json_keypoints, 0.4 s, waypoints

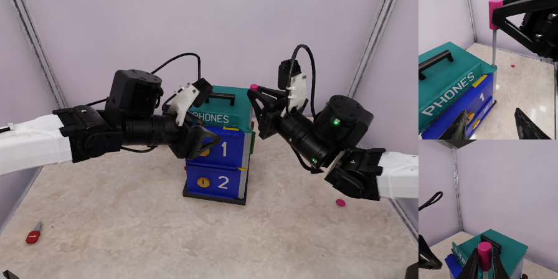R 314 -91 374, 82 55 19, 55 -83 1, 16. L 276 12 304, 46 -79 -41, -86 -50 -1, 59. Camera -174 19 664, 76 -2 -65, -2 -100 0
{"right": {"points": [216.2, -156.9, 351.4, 304.2, -76.5, 374.3, 324.1, -106.4, 374.6]}, "left": {"points": [220.7, 105.9, 353.7, 241.6, -8.4, 304.1, 310.3, 31.5, 304.7]}}

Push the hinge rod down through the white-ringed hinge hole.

{"right": {"points": [216.0, -158.2, 318.8, 303.2, -79.5, 348.8, 322.1, -108.0, 348.9]}, "left": {"points": [221.0, 105.8, 353.7, 241.4, -8.7, 304.1, 310.6, 31.4, 304.5]}}
